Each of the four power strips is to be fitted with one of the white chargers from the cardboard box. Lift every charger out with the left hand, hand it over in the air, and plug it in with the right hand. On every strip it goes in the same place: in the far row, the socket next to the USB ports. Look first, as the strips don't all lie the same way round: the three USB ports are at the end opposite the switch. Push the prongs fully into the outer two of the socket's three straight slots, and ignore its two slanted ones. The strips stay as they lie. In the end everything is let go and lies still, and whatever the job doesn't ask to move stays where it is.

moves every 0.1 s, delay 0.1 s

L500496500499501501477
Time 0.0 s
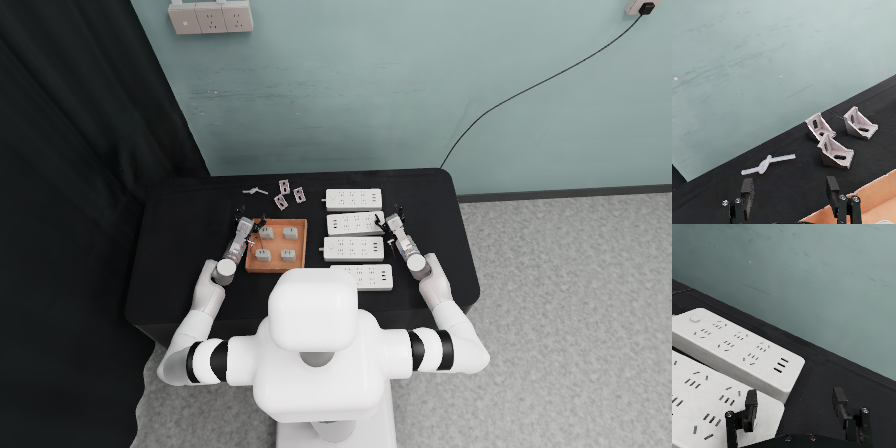C559 R542808450467514593588468536071e585776315 L423805450524513596591532473070e391775310

L500491500497503502478
L502485499494506505485
L502481499493507507500
L506480498492509509500
L509484497490511510500
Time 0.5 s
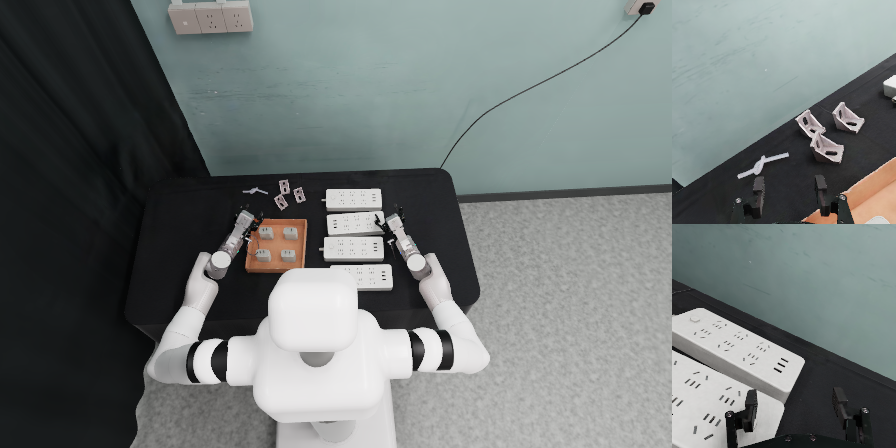C559 R542808450467514593588468536071e585776315 L425801449531526592585536461049e386771312

L513489496489512511500
L514494496489512511500
L515497495489512510500
L515497495489512510500
L515496495489512511500
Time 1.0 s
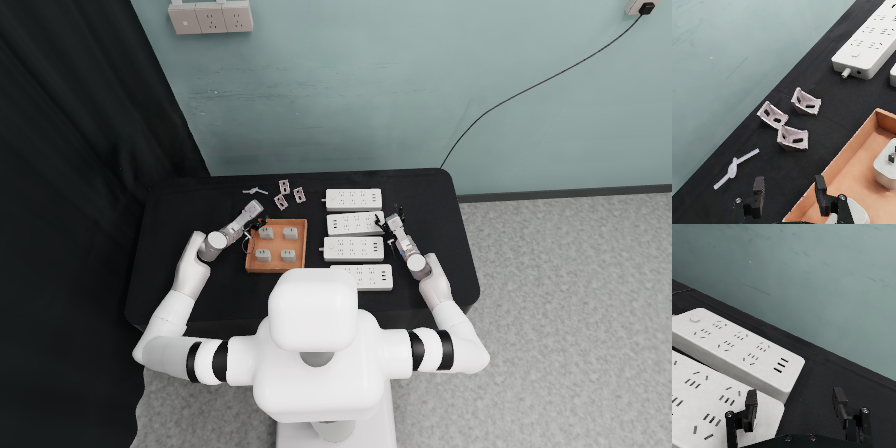C559 R542808450467514593588468536071e585776315 L432800445542551575567539436049e379763319

L514496496489511511500
L513496497489511511500
L514497496489511510500
L515497496489511510500
L515498496489512510500
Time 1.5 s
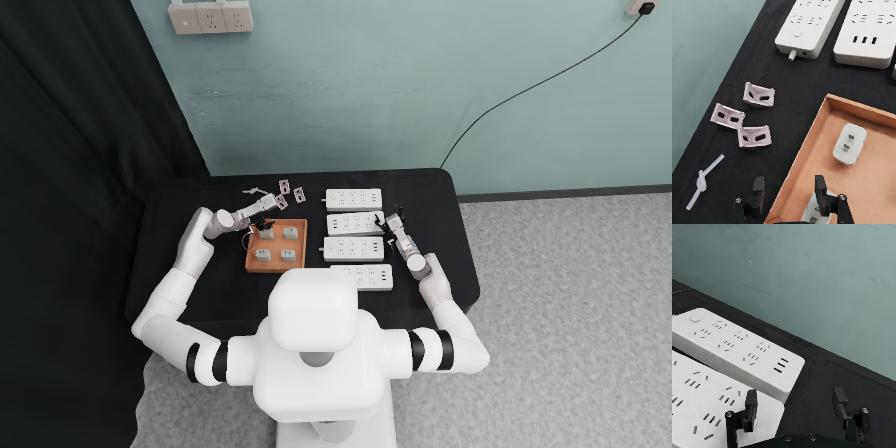C559 R542808450467514593588468536071e585776315 L439800441543573552544533417049e380755333

L516497497489512510500
L515497497489511511500
L515497497489511511500
L515497497489512510500
L514497497489511509500
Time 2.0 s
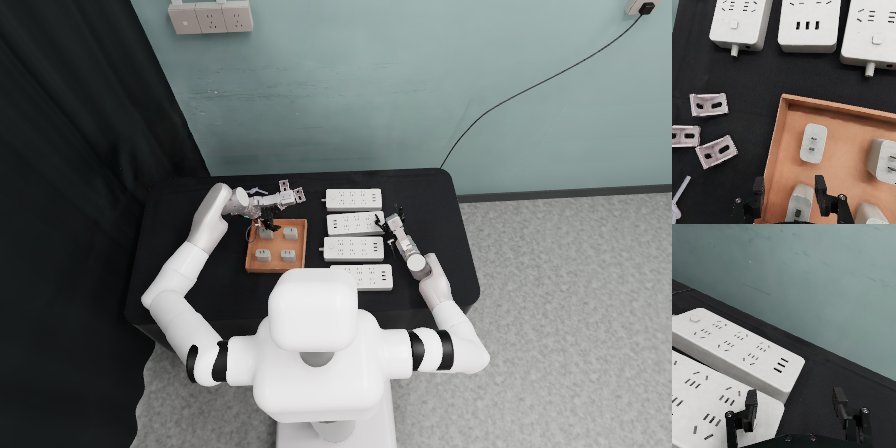C559 R542808450467514593588468536071e585776315 L446800437536590525519520404049e387746348

L512497498491508508500e517472527
L510498499494507507500e513472521
L502498501497504505500
L503499500497503504500
L504500498495504504500
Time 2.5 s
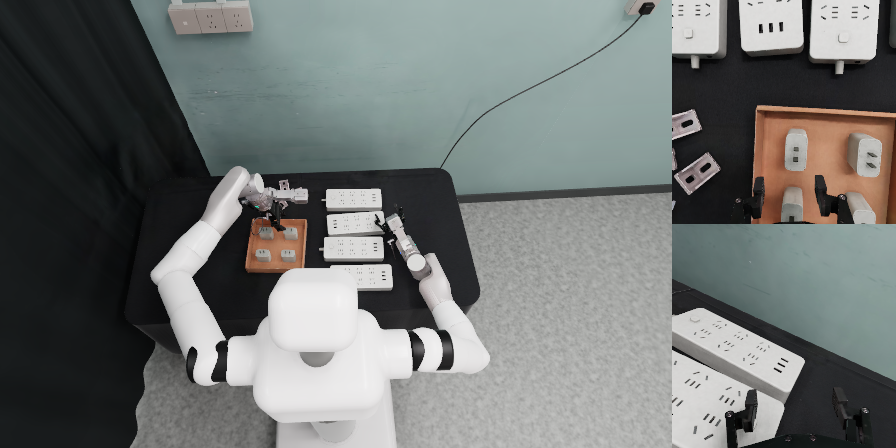C559 R542808450467514593588468536071e585776315 L451800435528596509505508400049e394735359

L507500498495506505500e515480514
L504499500497504504500e509479511
L500498501498503504500
L502499500497503503500
L503500500498502502500
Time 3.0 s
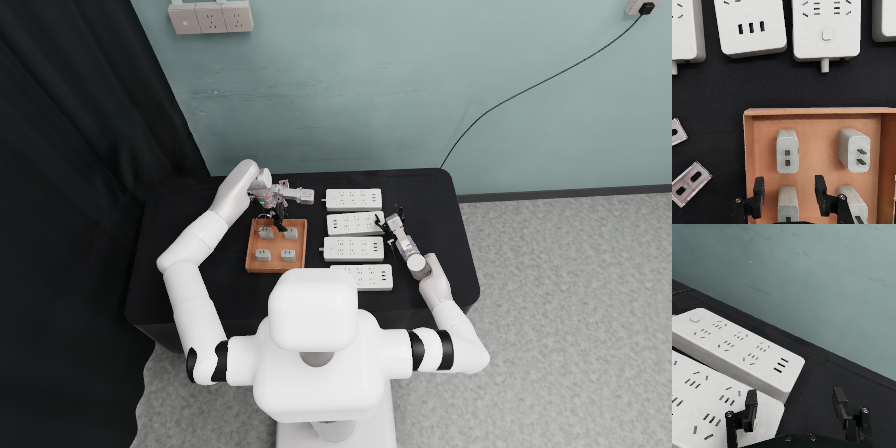C559 R542808450467514593588468536071e585776315 L453800434522597500498501400049e399729364

Le502493502
Le499494500
L498499501
hold
hold
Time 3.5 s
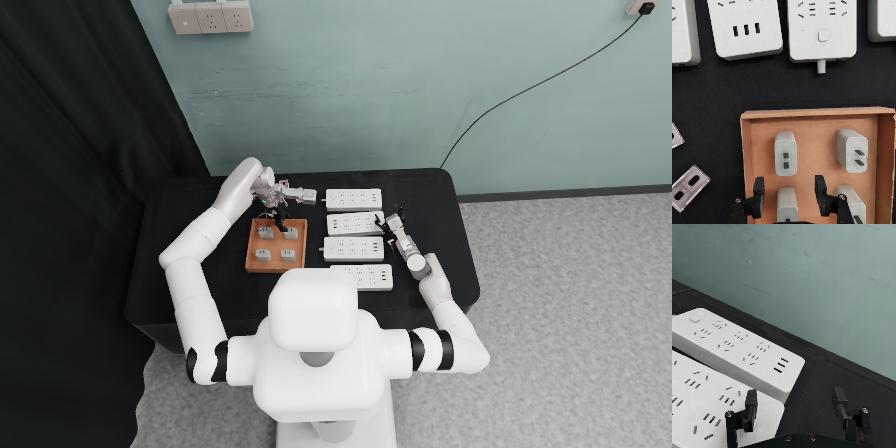C559 R542808450467514593588468536071e585776315 L454800433521598499497500400049e401728365

hold
L500508501
L500516501
L501525499
L503527499e506502502
L503525499e506499503
L499518500
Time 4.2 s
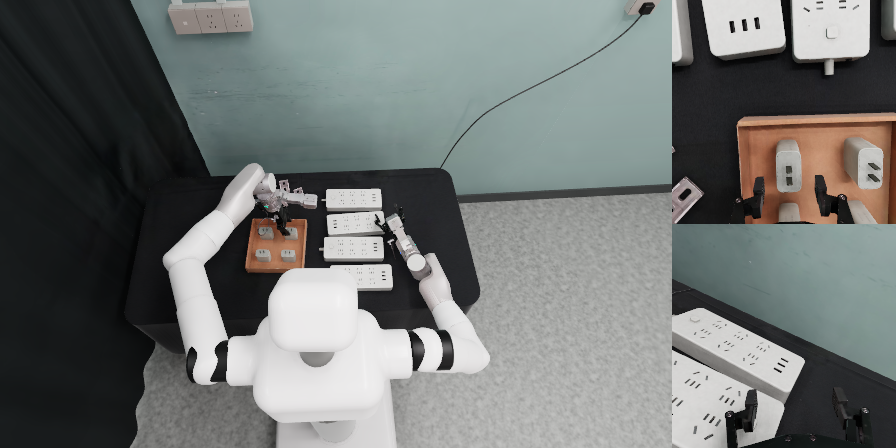C559 R542808450467514593588468536071e585776315 L455809434522598499497500400049e403730365

L500513500
L502513499
L502512499
L502510499e503496502
L502509499e503495502
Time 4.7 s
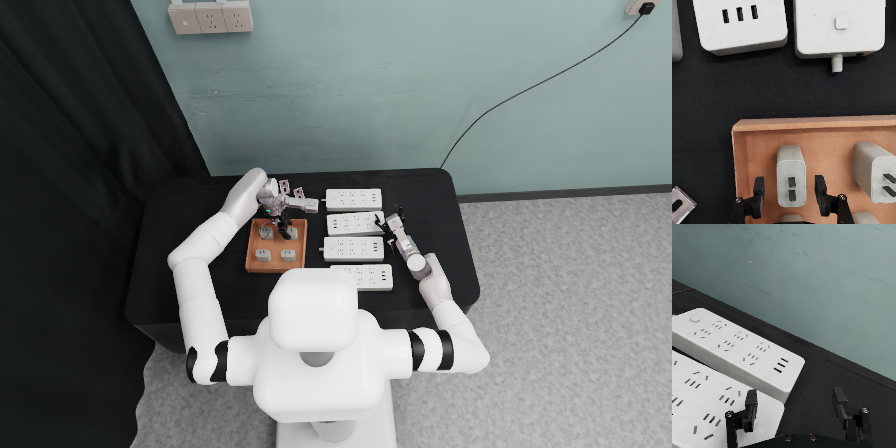C559 R542808450467514593588468536071e585776315 L455815434522598499497500400049e405731366

L499507500
L501506500
L502507499
L502506499
L501503499
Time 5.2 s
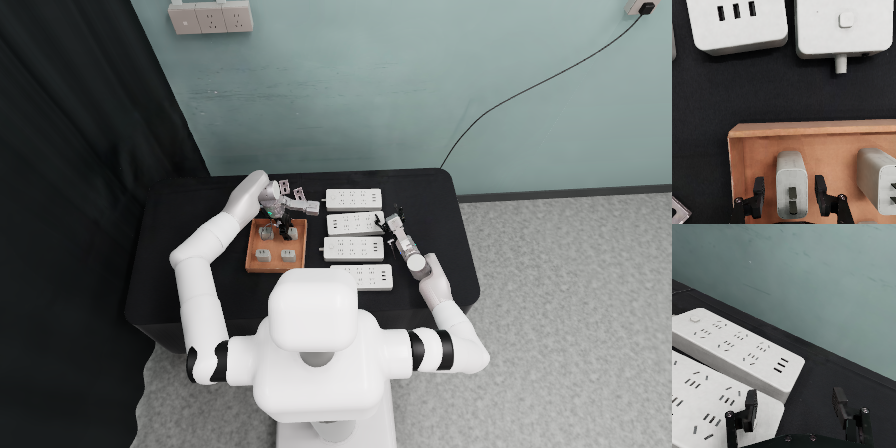C559 R542808450467514593588468536071e585776315 L456818434521598499497500400049e407731366

hold
hold
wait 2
L500501499500499500460
L500501499500499500460
L500501499500500500462
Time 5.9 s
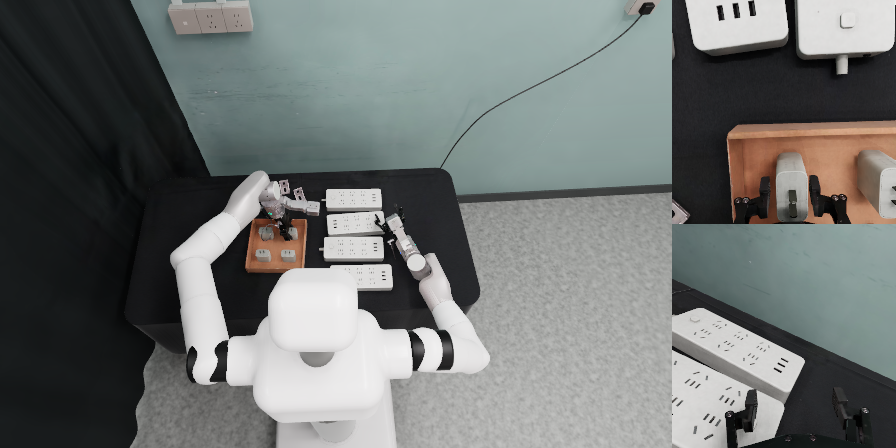C559 R542808450467514593588468536071e585776315 L456818434521598500497500400033e407731366

L500500500500500500473
L500500500500500500473
L500500500500500500473
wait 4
R498498498499499502500 L500495500
R497496496497499503500 L500490500
R494490492495498506500 L500476501501500498490
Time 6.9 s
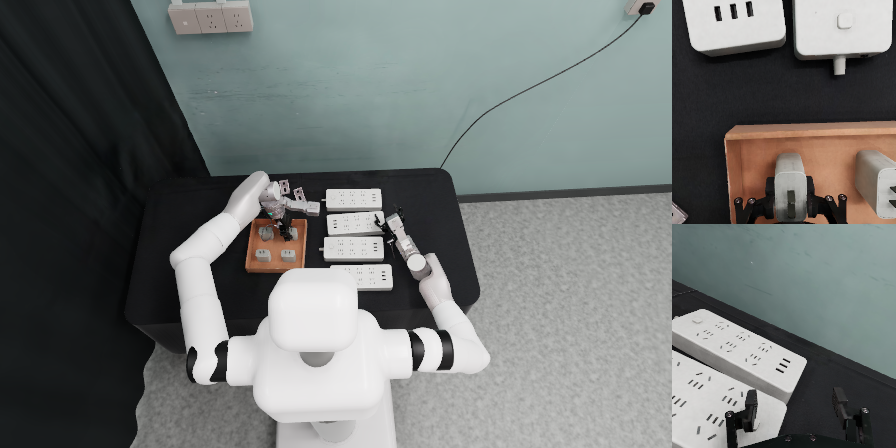C559 R542808450466515593588470537071e586776315 L456818434521598499497500400027e406730366

R490485488494496510500 L500465501501500496490
R494490492496497506500 L500474503501500497490
R494489491495497507500 L503474501502500494490e487483497
R489485486492496511500 L506468497502501490490e480482493
R491485489494497508500 L499472501503501493490
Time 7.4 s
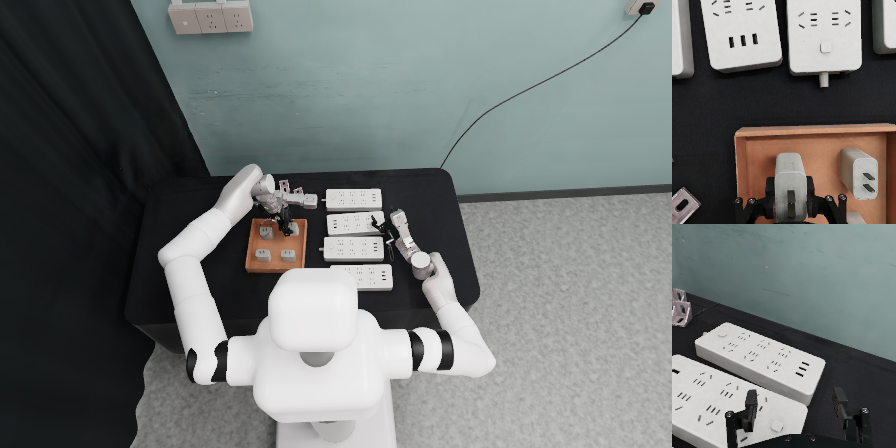C559 R537803445458519589589488544071e589774312 L458805433529596499497500400027e401725365

R490485488494496509500 L504478497503500489490
R487482484491495513500 L512477492503501483490
R487479482490494514500 L512479489503501481490
R486479482490494514500 L513483488503501481490
R487480482490495514500 L514485487503501480490e479507482
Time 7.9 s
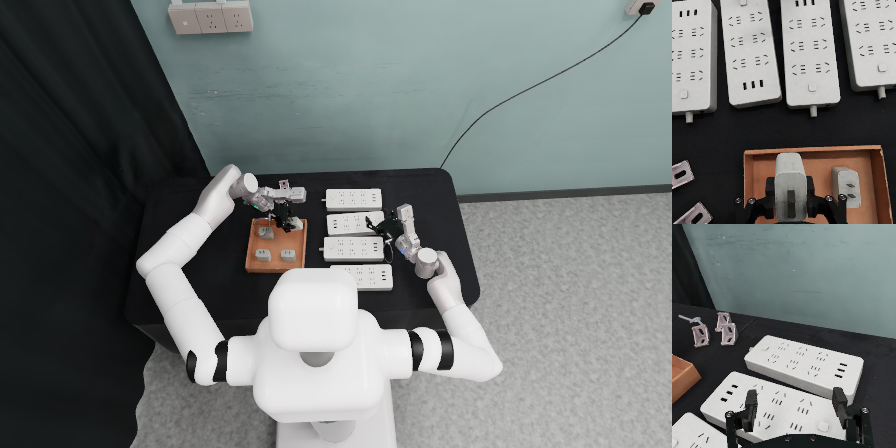C559 R531794437446522581584515552071e591773308 L462794430553585503496506400027e389724358

R486481482490494514500 L513485487503501480490e481508482
R486482482490494514500 L511487487503501481490
R486483482490495514500 L513486486503501481490
R485484482490495515500 L514486486503501481490
R485484482490494515500 L514485487503501481490
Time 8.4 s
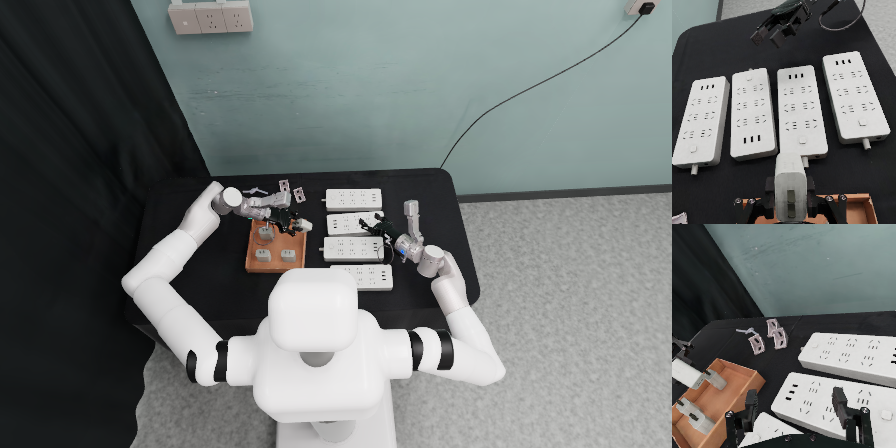C559 R523785428433520571571547553071e592772306 L469785423580560505497513401027e381730350

R486484482490494514500 L514486487503501480490
R486484482490495514500 L514486487503501480490
R485485482490495515500 L513487487502501481490
R486486482489494515500 L513486487502501481490
R486487483489494514500 L514486487503501481490
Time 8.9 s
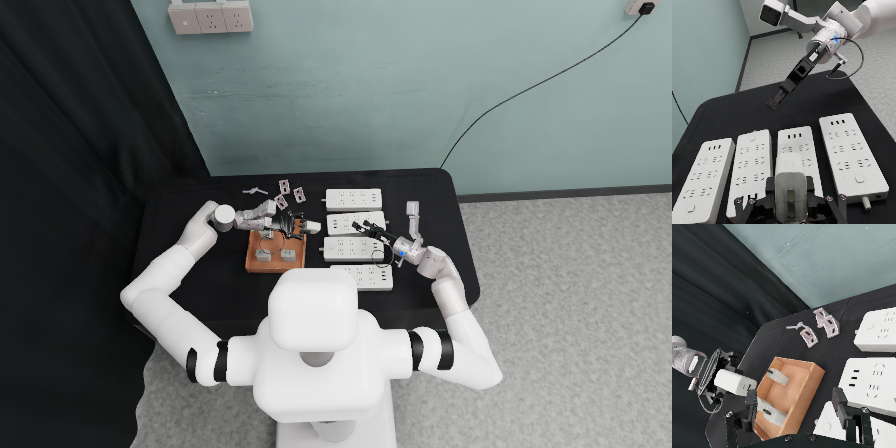C559 R515778418421513560548573548071e590774303 L477777416596528506500518402027e378738344

R486488483490495514500 L514486486503501481490
R485489482490495515500 L515486486503502480490
R486490482489495515500 L515486487503502480490
R487491484490495513500 L512489490502501484490
R489492486492496511500 L509492492501501488490
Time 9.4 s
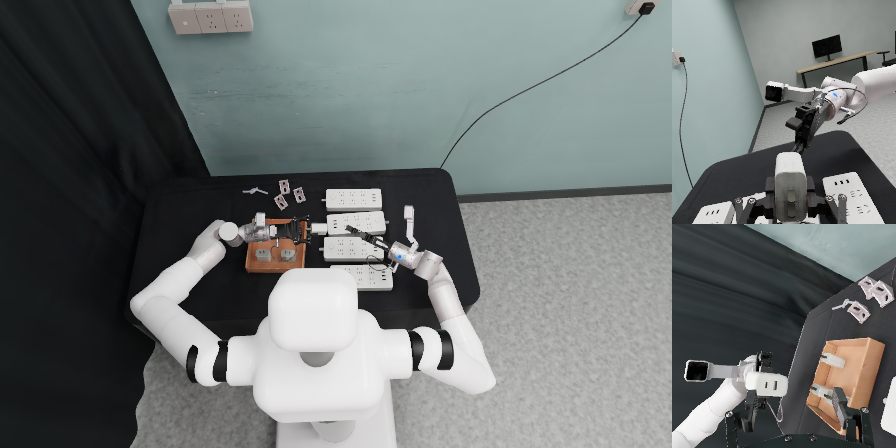C559 R507772410414501550522591536071e587776301 L483770410600493504505523403027e381746342

R491493489494496509500 L507493495501501491490
R495497493497498505500 L504496497500500495490
R496498495497499504500 L502497499500500497490
R495498494496498505500 L502496499
R494497493496498504500 L502497499501500497490
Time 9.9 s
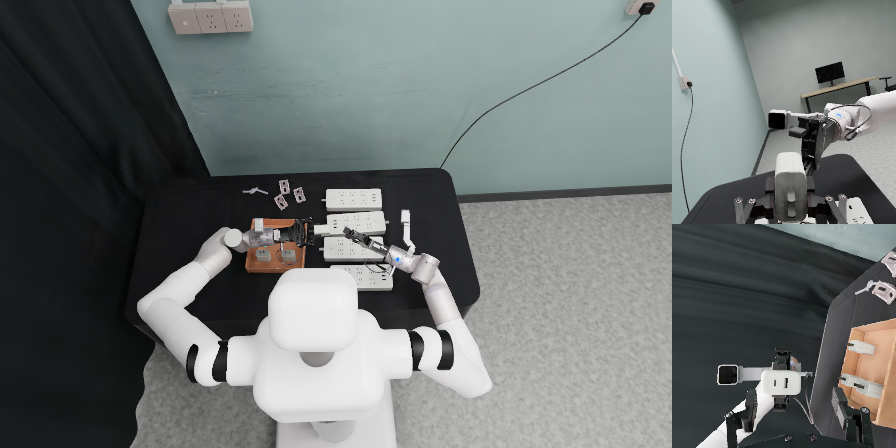C559 R504769405412494546508595529071e585778299 L485767407598482503507522403027e383750342

R495498494496498504500 L502496499501500497490e503507498
R495497495498498504500 L502498499
R496498496498498503500 L501498500
R496498495497498504500 L501498500
R497499497498499502500 L501498500
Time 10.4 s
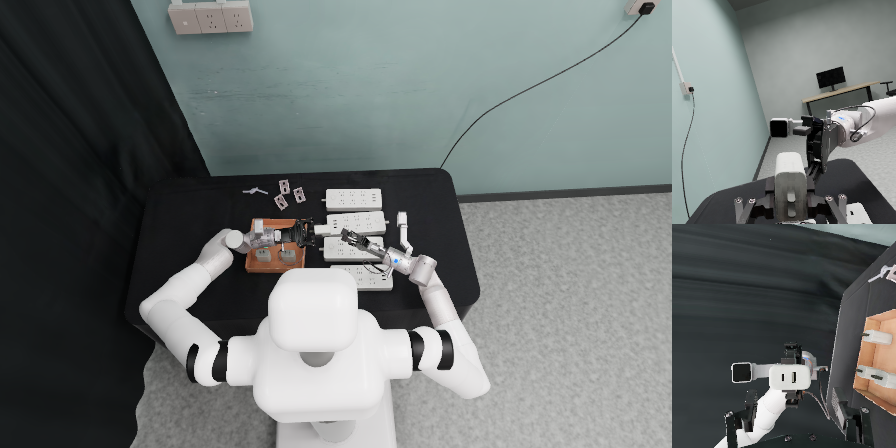C559 R502767403411490544501597524071e584778299 L486767407598480503507523403027e384752341

R498502499
R499501499
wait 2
R494499500
R488498501
R482496502501500501500
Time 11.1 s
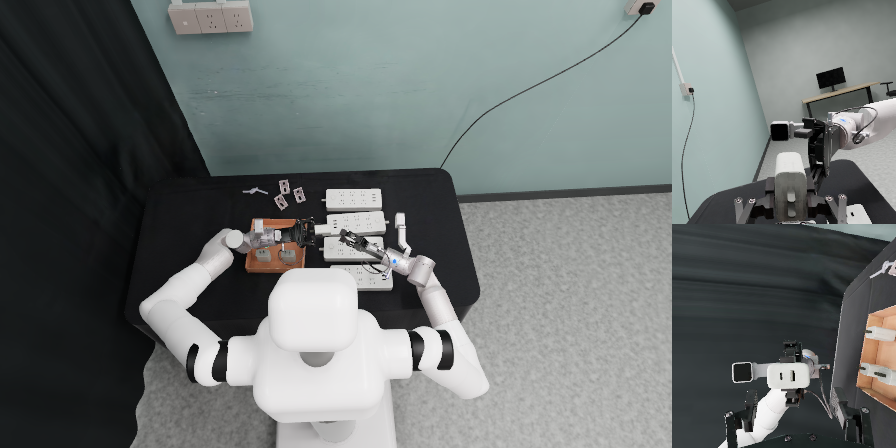C559 R500768403411490544500597523071e583779299 L486766407598479503507523403027e384752341

R481496503
R483497503
R488497503
R490498503
R492499504500499501500
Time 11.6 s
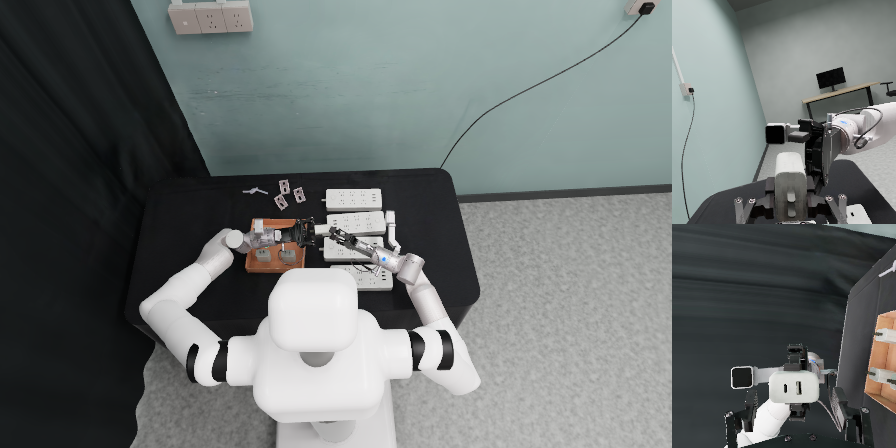C559 R492766404411489544499597523071e579781302 L486766407598479503507523403027e384752341

R493499504
R493500504
R493500503
R495500503
R496500503
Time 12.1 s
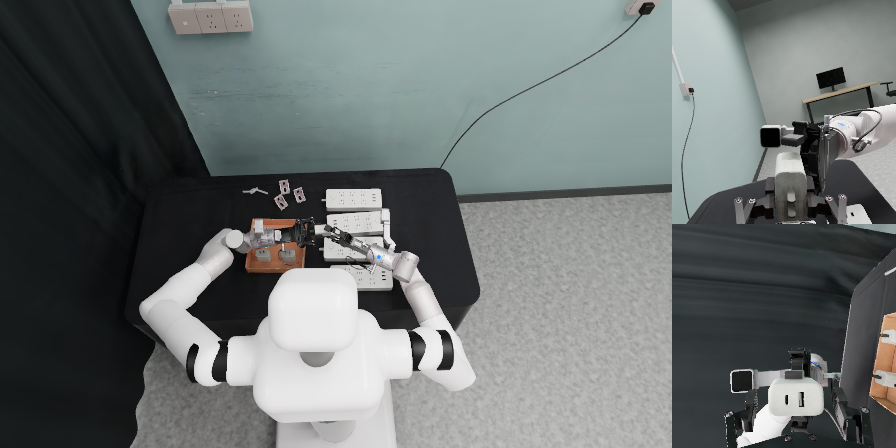C559 R489766405410488543498597523071e577782304 L486766407598479503507523403027e384752341

R498500502
hold
hold
hold
R500501501500501499460
R500501501500501499460
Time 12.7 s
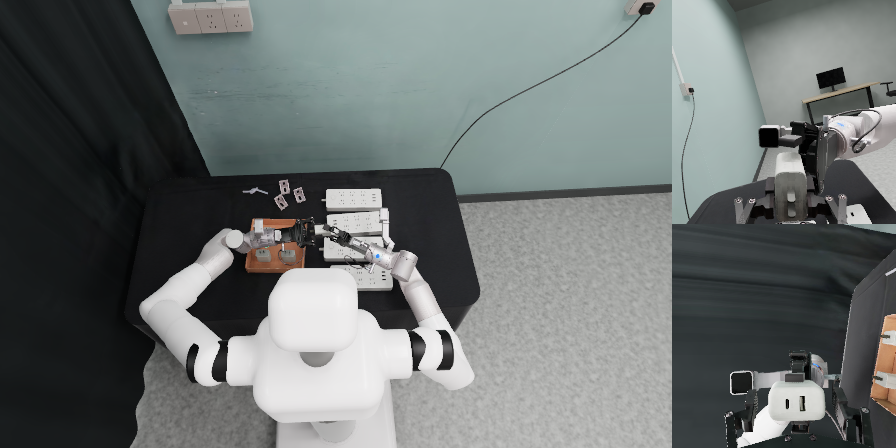C559 R488766406410488543498597523065e576783305 L486766407598479503507523403027e384752341

R500499499501500500460
R500500499500500500460
R500500500500500500460
R500500500500500500460
hold
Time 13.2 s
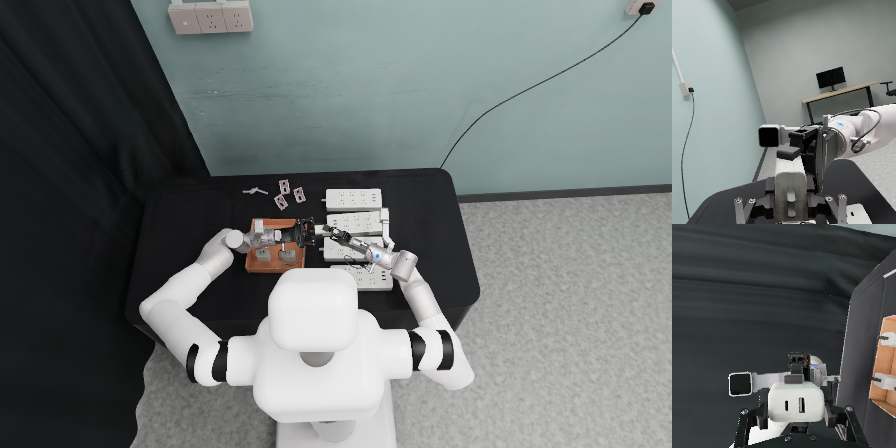C559 R488766406411488543498597524047e576783305 L486766407598479503507523403027e384752341

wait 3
L500500500500500499521
L500500500500500499521
L500501500500500500518
L499502500500500501506
L499502500
hold
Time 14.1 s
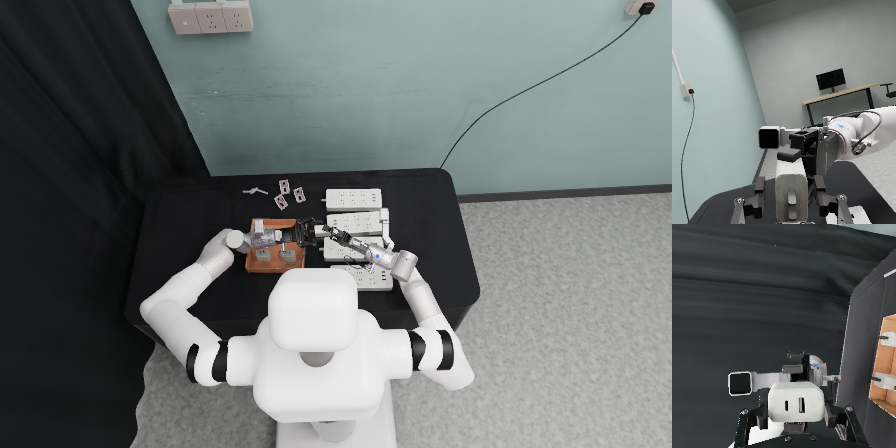C559 R488766406411488543498597524047e576783305 L486766407598479502507523403047e384752341

hold
R501500500 L493502500
R503499500 L487503500
R506499501 L479506501500499502500
R509499503500500498490 L474509500499499504500
R512502509500501495490 L473511501498499509500
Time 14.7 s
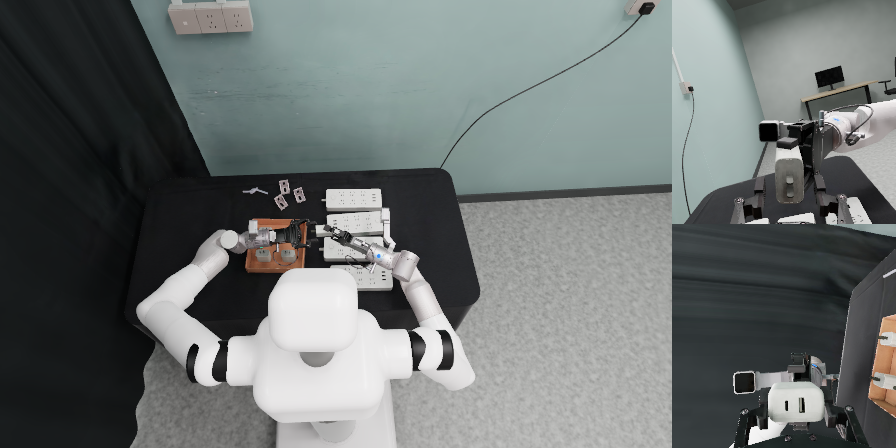C559 R489766406411489543499597523047e577782305 L480768407598481502507523403047e382751340

R513503514500501492490 L476513502498499512500
R514506521500502487490 L483511501498499516500
R514509527500503484490 L489512501497499519500
R514509530500503482490 L491509502498499519500
R513510531500503482490 L491510502498500519500
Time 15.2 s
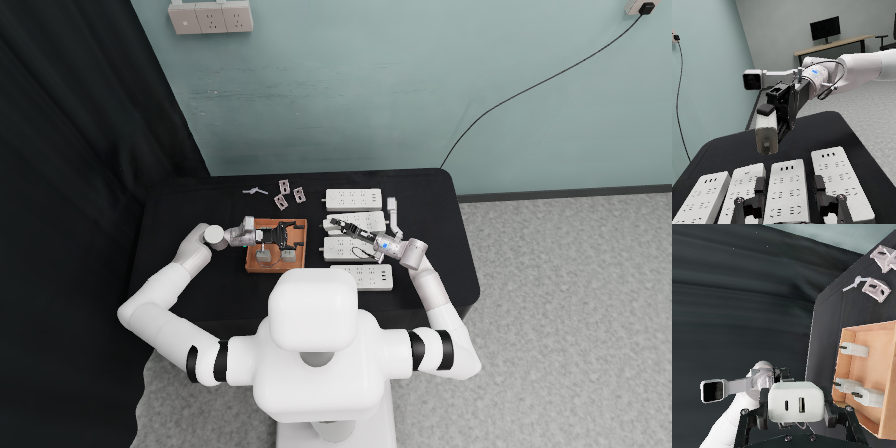C559 R496770415412508546520596521047e581779312 L471776408600508505503520402047e375743336

R512509531500503482490 L491510501498500518500
R512510531499503482490 L492510502498499518500
R512509531500503482490 L492511502498499519500
R513509531500503481490 L492510502498499519500
R513510531500502481490 L492509502498499519500
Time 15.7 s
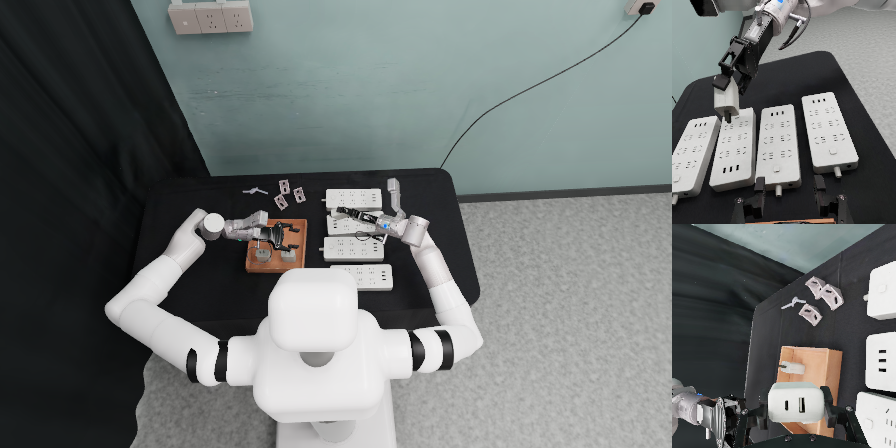C559 R503777431423538551552584516047e583774327 L466783409590543505498515401047e372735336

R512508531500502482490 L492509501498500519500
R512509531499503482490e498480533 L493509501498500519500
R511509531499503482490e496478533 L494510501497500519500
R513509532500503481490 L494510501497500519500
R513509532500503481490 L494510502498500519500
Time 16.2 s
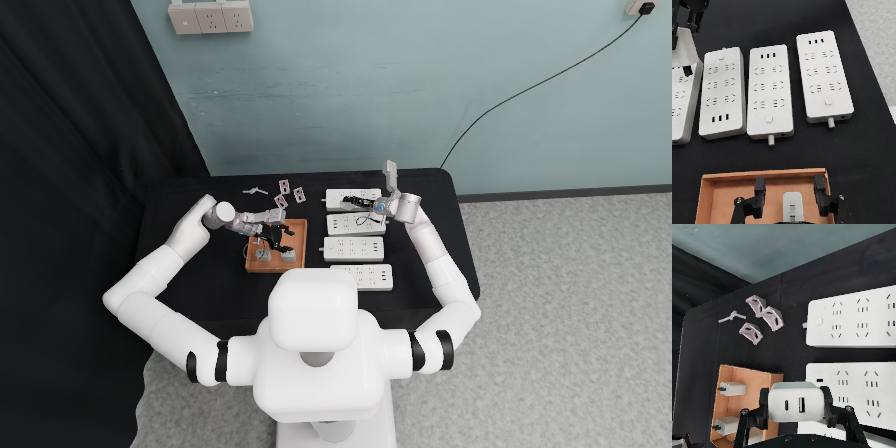C559 R510784446443563553578562510047e581765343 L460790410569572504496509401047e373729340

R511509531499503482490 L494510501498500518500
R511510531499503482490 L494511501497500519500
R511509531499503482490e484474529 L494511501497500519500
R512510531499503481490e482472528 L494510502498500519500
R514509532500503480490 L494510502498500517500
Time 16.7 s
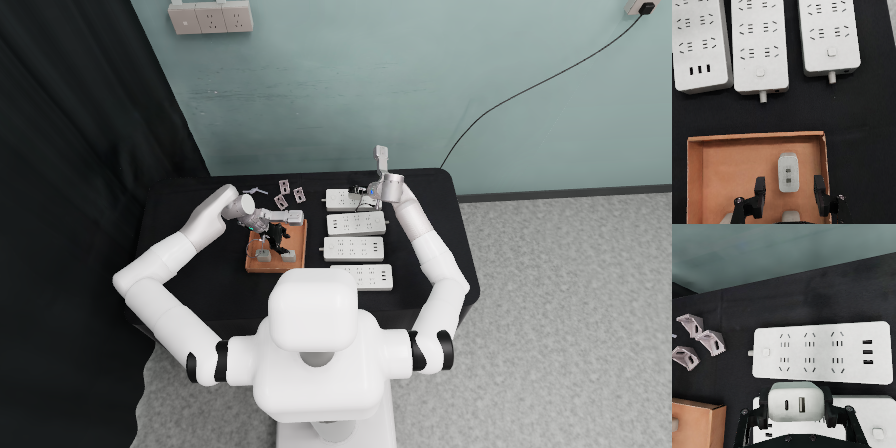C559 R517791461470579553594534504047e573756358 L456796411540592501496503400047e378724349

R512509529499502482490 L496508501498500514500
R506505518499501490490 L498504501499500508500
R505506514500502492490 L499502501499500504500
R507511514500502491490 L497502501499500504500e506488506
R504511512499501492490e485483511 L498502500500500504500e506486506
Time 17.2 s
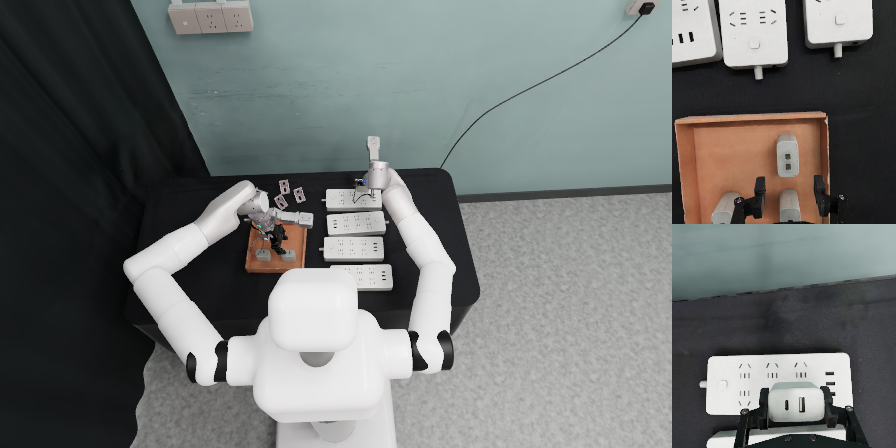C559 R522796472491585553599510500047e563747367 L454800411524597499496500400047e384721355

R503505507499501496490e494486507 L499500502
R504504506500500497490
R503507505500500497490
R503508504500501497490
R501506503 Le502492502
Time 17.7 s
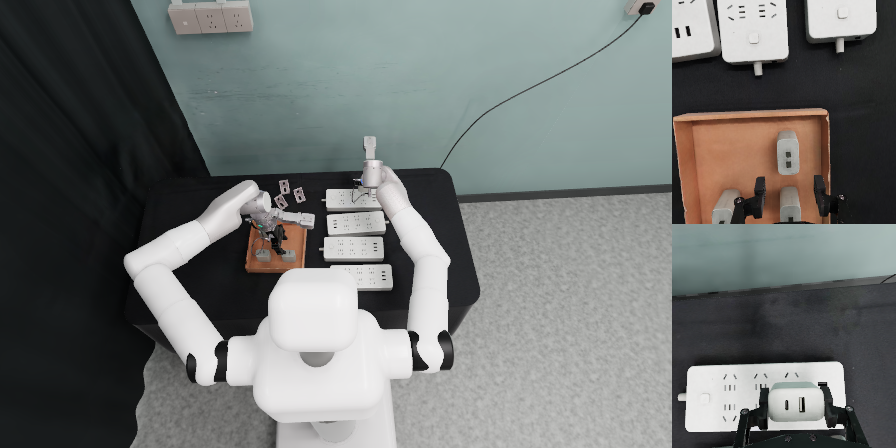C559 R524800475498586552600503499047e558743370 L453800412521598499496500400047e385718356

R502505503500500498490 Le502490502
R502506502
R500506501
R500506500
R501504500
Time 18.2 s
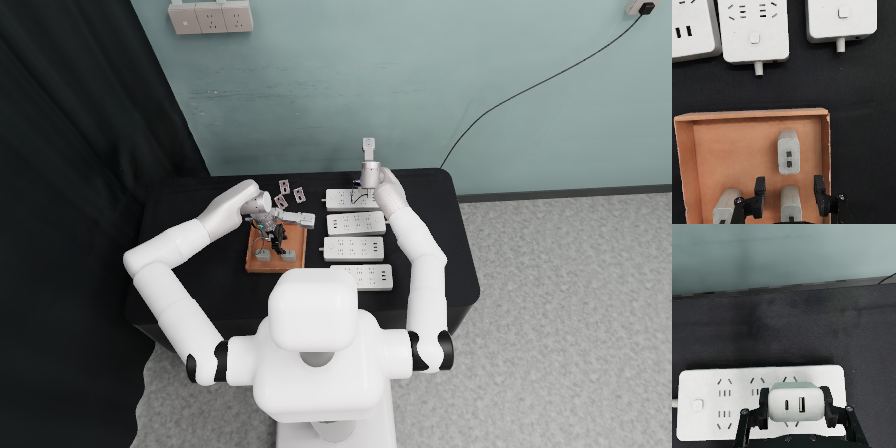C559 R524803476499586552600501499047e556742370 L453800412521598500496500400047e386716356

R501502500
hold
hold
hold
hold
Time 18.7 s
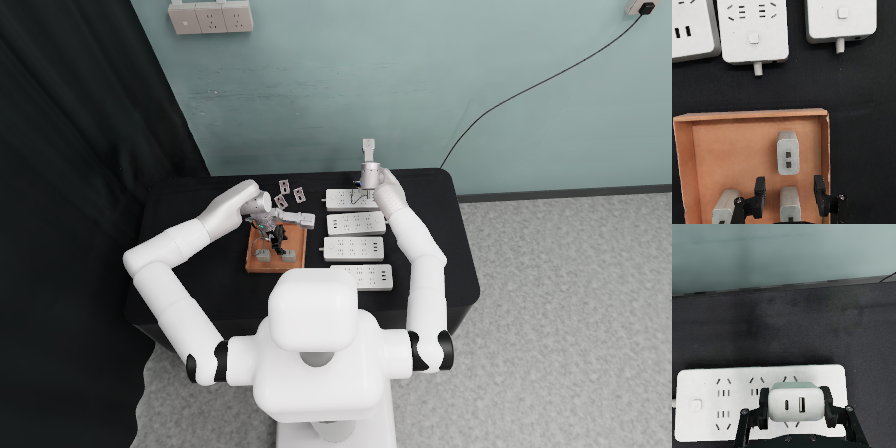C559 R524804475499586552600501499047e556743370 L453800412521598499496500400047e386716356

R500503500 L500508499
R500507499 L500516499
R500507499 L501527498499499500500
R500505499 L502529498
R500503500 L503527497
R500502500 L502517497
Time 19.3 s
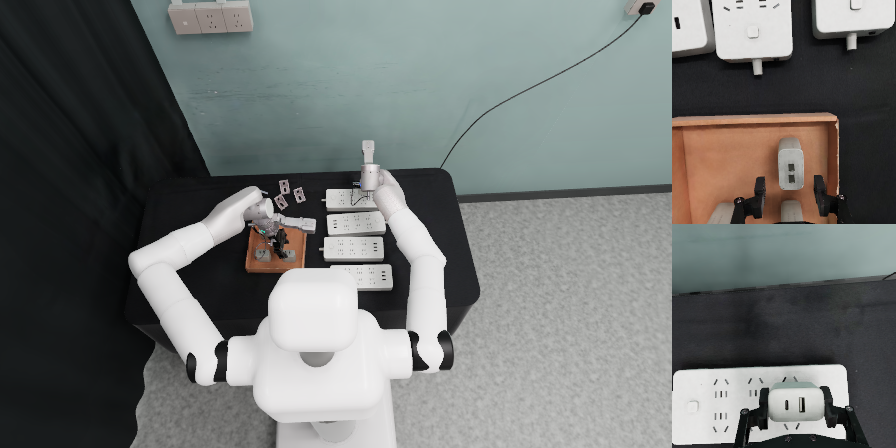C559 R524806475500586552600501499047e556743370 L454809412521598500497501400047e387720357

R500502499 L502514498
R500502500 L502513499
R500502500 L502513498
L501511499
R500501500 L501509499
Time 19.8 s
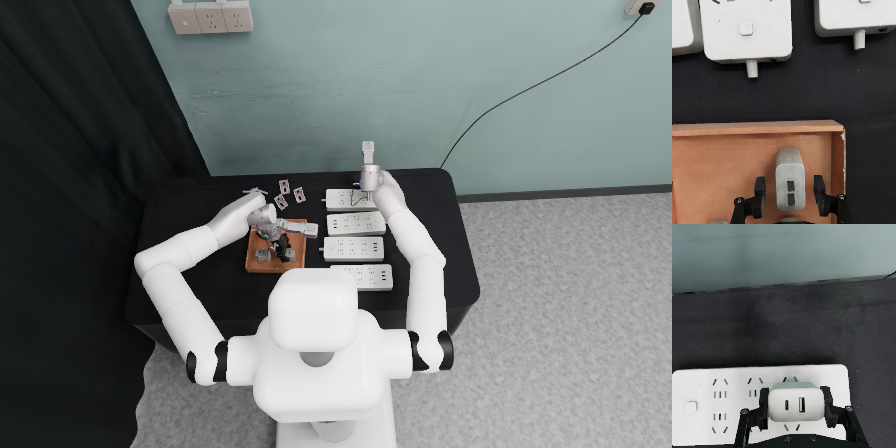C559 R524806475500586552600501499047e556743370 L455815412521598500497500400047e389723358

R500502499 L501508499
R500503499 L501508499
R499503499 L500505499
R499503498 L500503498
R499504498e503498500
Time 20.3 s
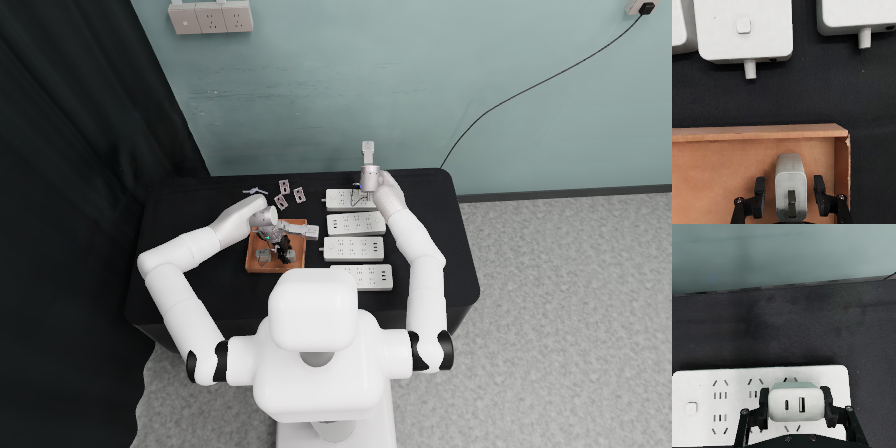C559 R524806476500585552600501499047e556744370 L456818412521598500497500400047e390724359

R498504498e503498500
R500505498
R500506498
R501506498
R501503499
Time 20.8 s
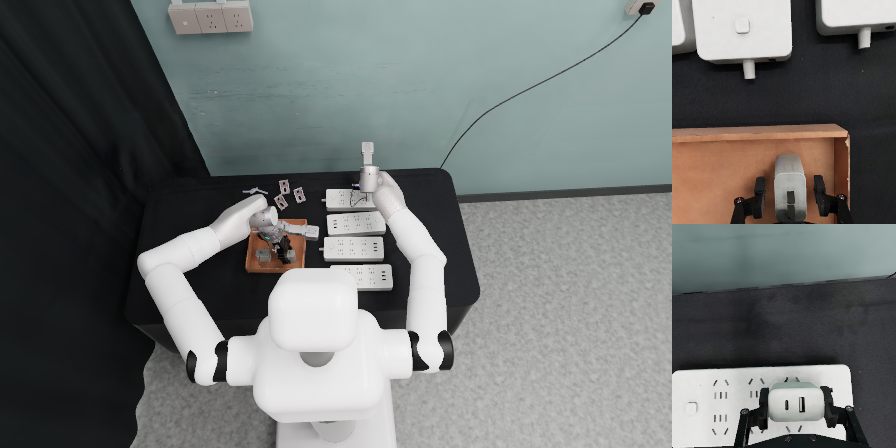C559 R523808475500585552600501499047e556743370 L456818411521598500497500400047e390725359

hold
hold
R500502500 L500500500500499499460
R500504500 L500500501500499499460
R500506500 L500499500500500500463
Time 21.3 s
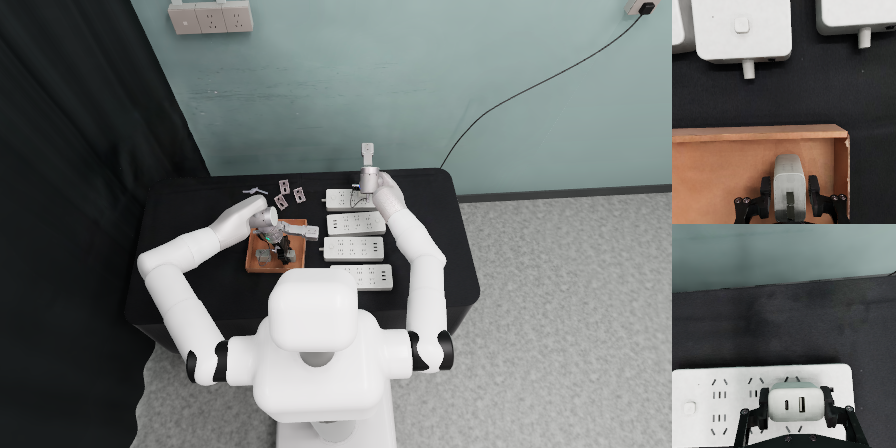C559 R523808475500586552600501499047e556743370 L456819411521598500497500400032e390725358

R500508499 L500499500500500500473
R500506499 L500499501500500500473
R500505499 L500499501500500500473
R500504500
R500504499
